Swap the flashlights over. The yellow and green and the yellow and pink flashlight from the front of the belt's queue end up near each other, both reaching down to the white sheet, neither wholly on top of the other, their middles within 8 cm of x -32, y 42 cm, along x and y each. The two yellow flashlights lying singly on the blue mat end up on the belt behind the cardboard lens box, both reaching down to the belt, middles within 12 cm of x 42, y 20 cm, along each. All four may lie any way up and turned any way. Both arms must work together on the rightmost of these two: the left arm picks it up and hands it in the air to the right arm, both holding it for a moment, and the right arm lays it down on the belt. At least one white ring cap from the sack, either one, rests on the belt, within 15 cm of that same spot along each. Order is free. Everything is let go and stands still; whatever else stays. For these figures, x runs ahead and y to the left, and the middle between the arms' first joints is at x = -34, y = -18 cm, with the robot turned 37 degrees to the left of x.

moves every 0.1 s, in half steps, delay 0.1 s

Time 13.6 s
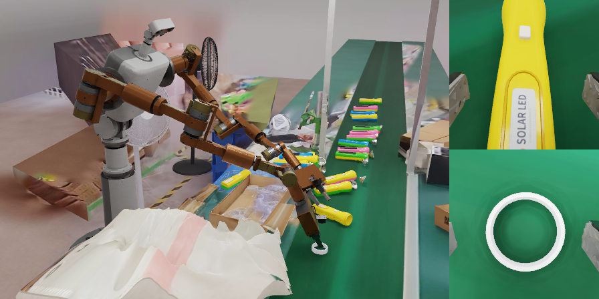C520 R586703590545589497492501400067e475604581 L602697655553558438425497434061e516653770

R467392501 L507418542501490502500
R450414503499500498505 L516454562500472506500
R436440506499500498505 L524484578499452509500
R444466503 L526500590502446510500
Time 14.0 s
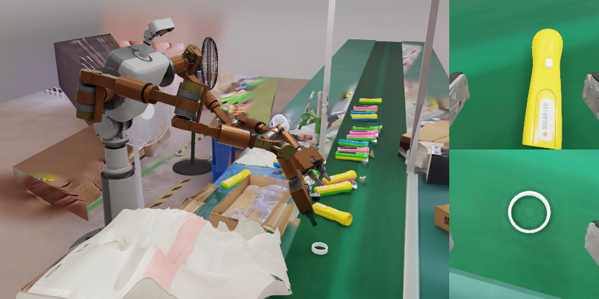C520 R575686592545589497491501400072e470589569 L606686668562561451442494419061e518656775

R458480502 L529502598502444510500e499504504
R479492501 L528502596500442511500e505492496
R494498500 L529502592502442510500
L529498592502446510505
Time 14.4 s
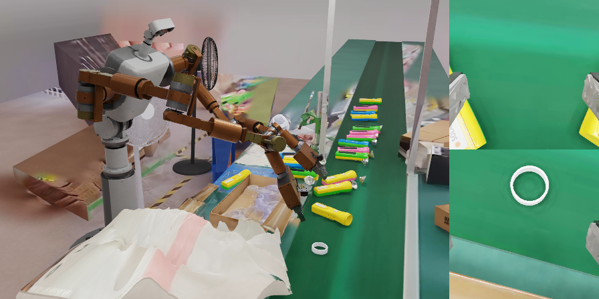C520 R570684592545589497492501400072e467583564 L612688689572567480482491402061e517656775

L528498594502450510505
L523500575500464506500
L517498551499478504500
L507500525499490503500
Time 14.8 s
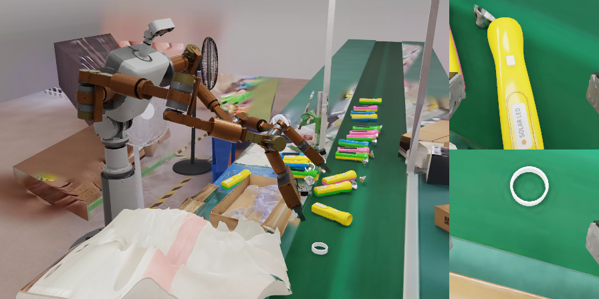C520 R570684592545589497492501400072e467583564 L616688704571571500510491401066e518653772

L502500506
hold
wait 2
L502516499498498507500
L503534497495496515500
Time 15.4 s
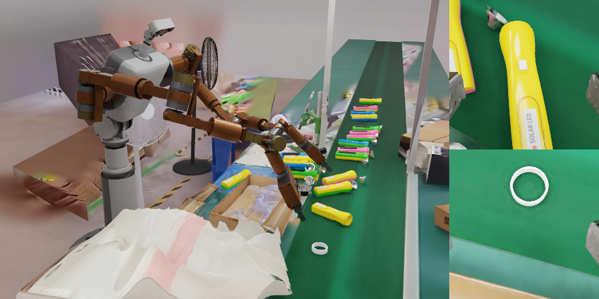C520 R570684592545589497492501400072e467583564 L616689705569573502512491401066e519652772

L504554494492494524500
L504566494491492529500
L507556495493494517500
L509546495498498505500
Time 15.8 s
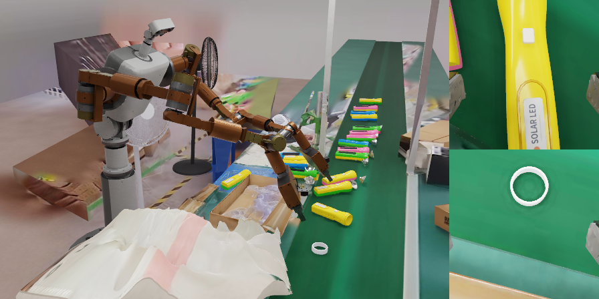C520 R570684592545589497492501400072e467583564 L618701705556583501519488402066e521647768

L511544496
L511544496
L511538494
L509536495
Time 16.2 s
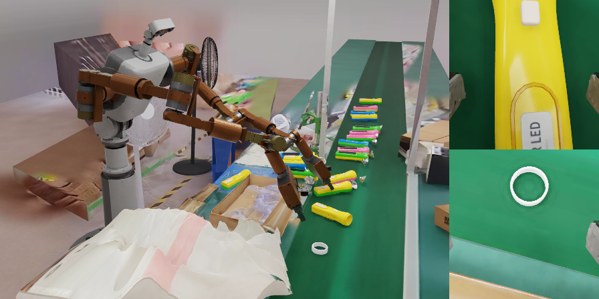C520 R570684592545589497492501400072e467583564 L619711704556583500519488403066e521645765

L505518496500500500462
L499504498500500500462
L500498500500500500481
L501500502500500500483
